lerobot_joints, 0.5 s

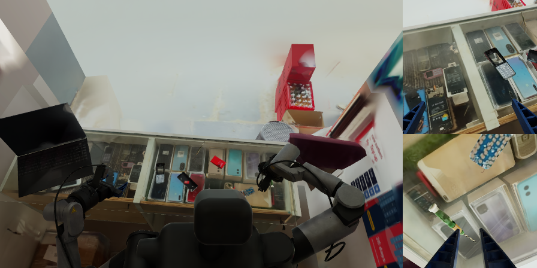R joints -86 -89 82 -111 90 -67 -11, 400 -298 78, 19 1 -98, 53 84 11, 24. L joints 18 51 53 -121 -85 -78 -67, 332 409 177, 72 -33 -61, -38 -92 5, 101. Camera -126 23 1207, 57 0 -82, 0 -100 0
{"right_j1.pos": -85.6, "right_j2.pos": -88.6, "right_j3.pos": 81.7, "right_j4.pos": -111.4, "right_j5.pos": 90.3, "right_j6.pos": -66.6, "right_j7.pos": -10.6, "right_grip.pos": 24, "left_j1.pos": 17.8, "left_j2.pos": 50.6, "left_j3.pos": 53.3, "left_j4.pos": -121.1, "left_j5.pos": -85.3, "left_j6.pos": -78.2, "left_j7.pos": -66.5, "left_grip.pos": 100}

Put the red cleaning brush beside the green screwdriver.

{"right_j1.pos": -91.0, "right_j2.pos": -65.4, "right_j3.pos": 83.2, "right_j4.pos": -119.1, "right_j5.pos": 91.0, "right_j6.pos": -73.9, "right_j7.pos": 15.7, "right_grip.pos": 24, "left_j1.pos": 17.8, "left_j2.pos": 50.6, "left_j3.pos": 53.3, "left_j4.pos": -121.1, "left_j5.pos": -85.3, "left_j6.pos": -78.2, "left_j7.pos": -66.5, "left_grip.pos": 100}
